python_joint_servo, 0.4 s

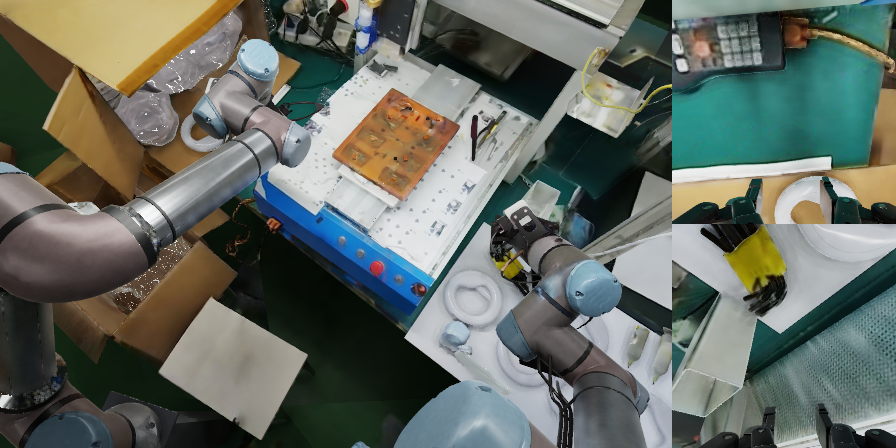R joints 60 -74 121 -171 -58 -42, 654 -355 172, 68 24 -69, -38 93 -5, 35. L joints 72 -54 76 -114 -69 -81, 760 306 134, 16 34 -93, -90 43 1, 49. Camera 186 -100 994, 39 11 -91, 28 -96 0
right.servo_j([1.055, -1.293, 2.108, -2.977, -1.004, -0.732])
right.gripper.move(0.035)
left.servo_j([1.259, -0.946, 1.327, -1.995, -1.196, -1.420])
left.gripper.move(0.049)

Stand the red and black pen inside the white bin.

right.servo_j([1.117, -1.317, 2.105, -3.038, -1.083, -0.587])
right.gripper.move(0.024)
